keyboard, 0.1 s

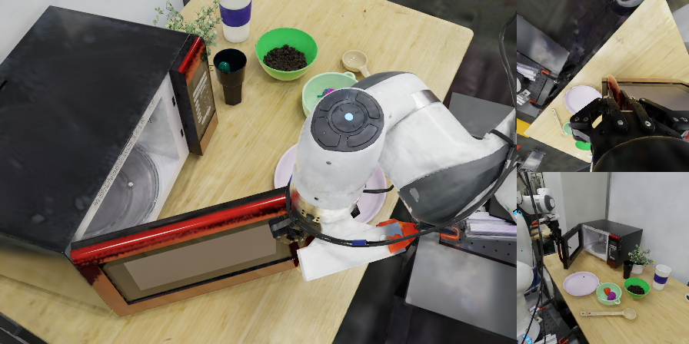R 79 729 342, -3 99 10, -96 0 -29, 24. Camera 972, 0 84 54, 100 0 0

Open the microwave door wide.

> s11 e2 x23
